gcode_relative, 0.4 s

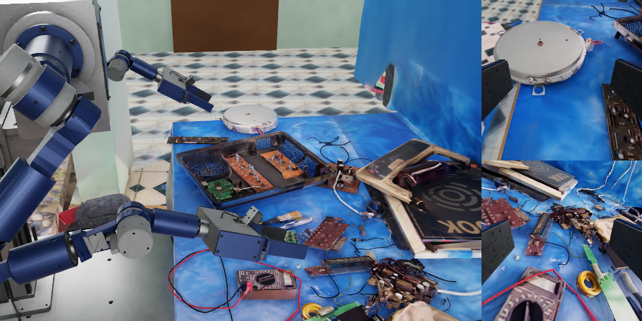R 399 -408 118, 94 -2 -34, 9 -95 29, 86. L 392 380 98, 85 -14 -51, -14 -99 4, 86. Camera 120 -1101 704, 22 85 -48, 97 -25 1

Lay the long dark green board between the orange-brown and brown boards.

T2 G91 G1 X22.7 Y-41.6 Z12.8 A-2.3 B22.2 C-15.2 S77.3
